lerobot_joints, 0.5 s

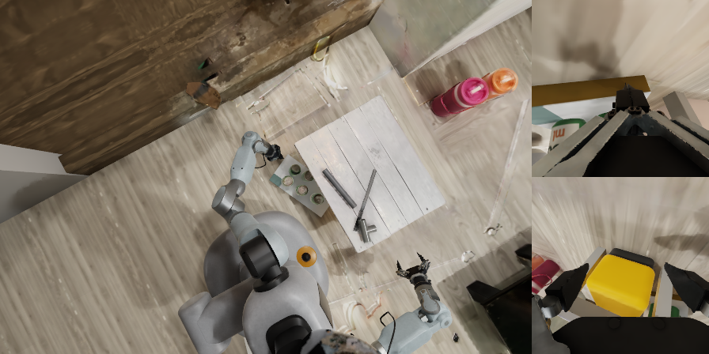R joints -42 60 18 75 145 -10 66, 534 -244 202, 32 43 -84, -93 -3 -37, 92. L joints 70 -63 -59 -50 -146 36 -59, 257 470 23, 41 -43 -81, 86 48 18, 0. Camera 93 363 1501, 2 4 -100, 88 -48 0
{"right_j1.pos": -42.3, "right_j2.pos": 59.7, "right_j3.pos": 18.0, "right_j4.pos": 75.3, "right_j5.pos": 144.9, "right_j6.pos": -10.2, "right_j7.pos": 66.5, "right_grip.pos": 100, "left_j1.pos": 70.0, "left_j2.pos": -62.8, "left_j3.pos": -58.7, "left_j4.pos": -49.7, "left_j5.pos": -146.5, "left_j6.pos": 35.7, "left_j7.pos": -58.9, "left_grip.pos": 0}

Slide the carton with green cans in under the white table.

{"right_j1.pos": -42.3, "right_j2.pos": 59.7, "right_j3.pos": 18.0, "right_j4.pos": 75.3, "right_j5.pos": 144.9, "right_j6.pos": -10.2, "right_j7.pos": 66.5, "right_grip.pos": 100, "left_j1.pos": 68.8, "left_j2.pos": -64.6, "left_j3.pos": -56.1, "left_j4.pos": -51.5, "left_j5.pos": -144.5, "left_j6.pos": 37.3, "left_j7.pos": -56.0, "left_grip.pos": 0}
